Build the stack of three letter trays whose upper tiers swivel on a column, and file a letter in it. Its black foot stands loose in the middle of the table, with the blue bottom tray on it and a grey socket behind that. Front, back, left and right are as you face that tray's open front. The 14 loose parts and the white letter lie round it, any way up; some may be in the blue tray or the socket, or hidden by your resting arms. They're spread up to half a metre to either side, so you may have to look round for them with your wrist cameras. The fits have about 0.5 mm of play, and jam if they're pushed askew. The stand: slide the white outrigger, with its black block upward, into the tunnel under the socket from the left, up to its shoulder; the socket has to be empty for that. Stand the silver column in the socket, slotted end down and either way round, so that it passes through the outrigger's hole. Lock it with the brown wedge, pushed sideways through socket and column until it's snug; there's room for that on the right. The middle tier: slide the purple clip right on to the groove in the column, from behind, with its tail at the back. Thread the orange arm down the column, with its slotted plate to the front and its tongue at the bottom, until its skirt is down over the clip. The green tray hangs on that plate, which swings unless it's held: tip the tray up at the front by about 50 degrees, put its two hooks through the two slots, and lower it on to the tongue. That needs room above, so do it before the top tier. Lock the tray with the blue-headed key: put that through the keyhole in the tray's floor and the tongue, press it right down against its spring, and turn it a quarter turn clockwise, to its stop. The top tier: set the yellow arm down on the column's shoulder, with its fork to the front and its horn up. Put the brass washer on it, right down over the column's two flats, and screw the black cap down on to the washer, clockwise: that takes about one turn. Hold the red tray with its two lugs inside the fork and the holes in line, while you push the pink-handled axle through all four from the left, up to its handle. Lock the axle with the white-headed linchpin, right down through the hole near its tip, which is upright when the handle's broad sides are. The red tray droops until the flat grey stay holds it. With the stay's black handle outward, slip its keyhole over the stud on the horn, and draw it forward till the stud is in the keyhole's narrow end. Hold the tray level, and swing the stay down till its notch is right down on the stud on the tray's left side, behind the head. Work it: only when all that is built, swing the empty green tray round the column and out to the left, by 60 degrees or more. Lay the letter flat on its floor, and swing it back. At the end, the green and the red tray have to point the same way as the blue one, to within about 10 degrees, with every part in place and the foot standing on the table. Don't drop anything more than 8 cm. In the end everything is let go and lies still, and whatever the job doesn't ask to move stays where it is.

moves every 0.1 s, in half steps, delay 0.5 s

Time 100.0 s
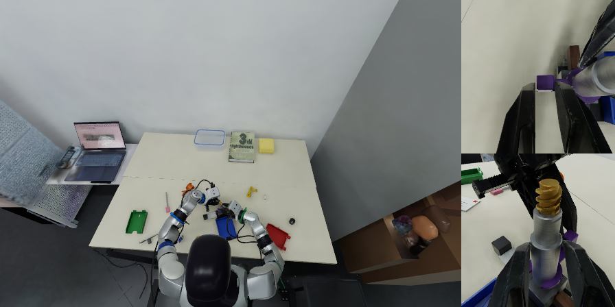C552 R483732345414524545546500589024e542721282 L482738354562576520527503404013e434702304

R500500500500500500514 L502500498498500498514
R500500500500500500513 L502500498498500498510
R502500500500500500511 L502500498498500498507
L502494504
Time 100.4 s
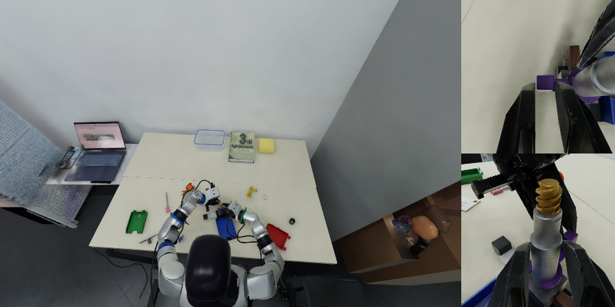C552 R483732345414524545546500589024e542721282 L482738354562576520527504404013e434702303

L502494504
L502494504
L502494504
L502496502
L502496502
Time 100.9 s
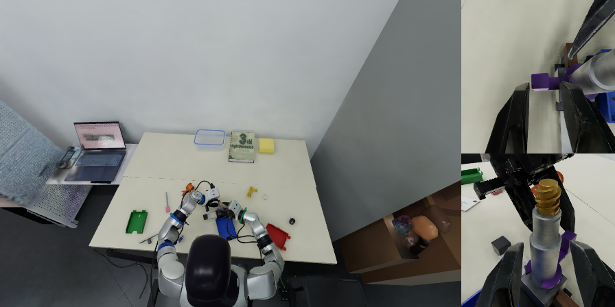C552 R483732345414525545546500589035e542721282 L482739353562576519527501404022e433703303

hold
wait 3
R506498494 L488486497
R515496491 L477472492
R519492487 L462462495506504506500
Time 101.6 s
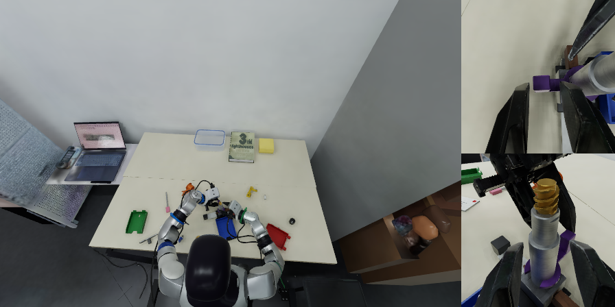C552 R483732345414525545546500589035e542721282 L482738353563575519527502404022e433702303

R519490487 L456458499511506513500
R519488485 L447456506518512521500
R519488485 L441458512524514528500
R521478486498500500500 L437466515526516530500
R523468486496500498500 L435472515528516532500
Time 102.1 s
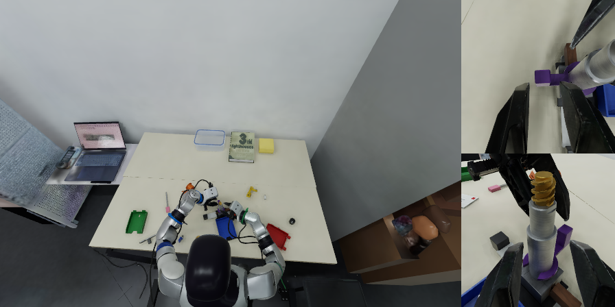C552 R486733344415526545547499588035e544721281 L479735353563575520527502404022e431701303

R523454486494500494500 L435482517528518532510
R521446486493500491500 L435488517528518532510
R519440487491500489525 L436496519528518532506
R519438487491498489525 L432500519528516532500
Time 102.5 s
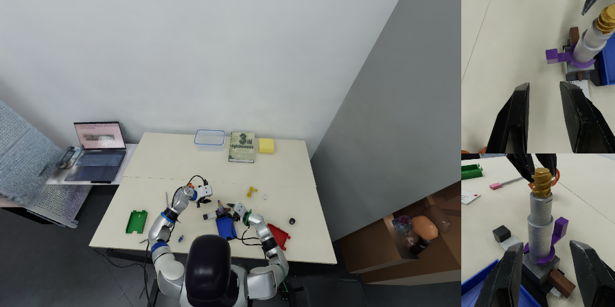C552 R490731342415526546547499588035e547720278 L471726354556579523519515403022e426695302

R519440485491498489514 L432506519528516532500
R519442485491500489500 L430510519528516532500
R519446485491500489500 L430514519528516532500
R519450487491500489500 L430518519528514532500
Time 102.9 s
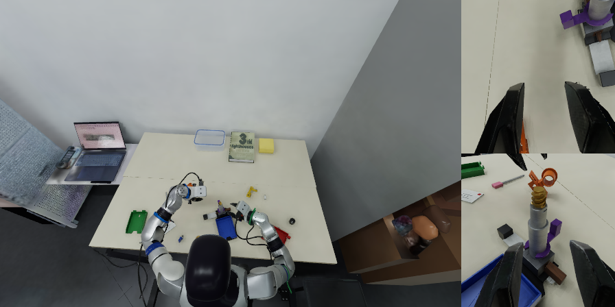C552 R494724340416532545547498588040e552716279 L461723357545584531504533406031e421691300

R519456487491502491500 L430526519528514532500
R517462489493502491500 L433532517526514532500
R513478493494502496500 L451526512516510523500
R508484497496502498500 L457524509515508519500
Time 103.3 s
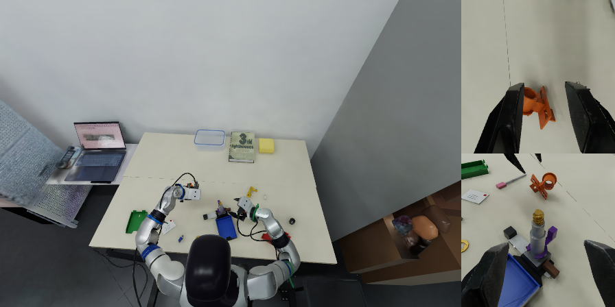C552 R497713338418539542545498589060e556709283 L450723360534585541487547413031e418690297

R506488498496500498500 L459526509513506517500
R508486501 L457528507513506517500
R508490501 L461524507511504515500
R506494500 L470518504507502511500
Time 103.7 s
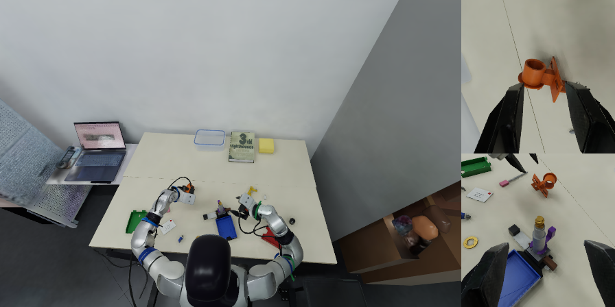C552 R500706336421546541545498589060e558703286 L440727362524583551470556423031e415690294

R506492500496502500500 L472514504505500508500
R508490501 L472514502505498508500
R508490501 L470516502505500510500
R508490503498502498500 L470516502505500510500
